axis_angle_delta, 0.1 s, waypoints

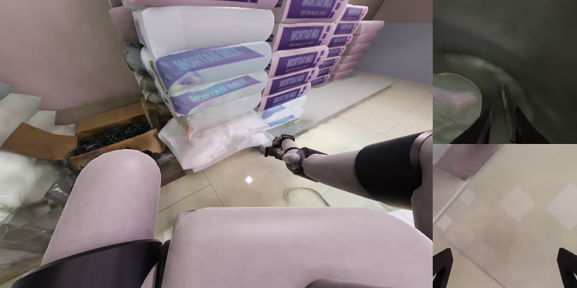R 590 -329 81, 33 -11 -94, -30 -95 0, 89. L 450 495 110, 8 -8 -99, -46 -89 4, 19. Base. Camera 66 61 738, 71 0 -71, 0 -100 -1

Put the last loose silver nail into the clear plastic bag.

right position: 0.0 0.0 0.0
left position: -0.4 0.1 -1.3; rotation: -0.57 -0.73 -0.39 0.5; gripper: 1.9
base: 0.0 0.0 0.0
